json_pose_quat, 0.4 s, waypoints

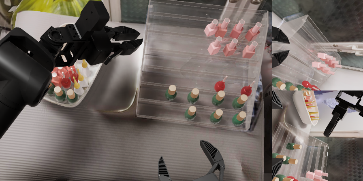R 335 -68 147, 88 42 -23, 43 -90 0, 94. L 580 49 182, 41 -73 -54, -88 -48 -1, 14. Camera 150 18 1026, 33 2 -94, 7 -100 0
{"right": {"position": [0.335, -0.068, 0.147], "rotation": [0.138, -0.764, -0.171, -0.606], "gripper": 0.094}, "left": {"position": [0.580, 0.049, 0.182], "rotation": [0.241, 0.755, -0.449, 0.412], "gripper": 0.014}}

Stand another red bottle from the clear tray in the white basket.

{"right": {"position": [0.334, -0.068, 0.147]}, "left": {"position": [0.520, -0.107, 0.178], "rotation": [0.253, 0.746, -0.465, 0.404], "gripper": 0.022}}
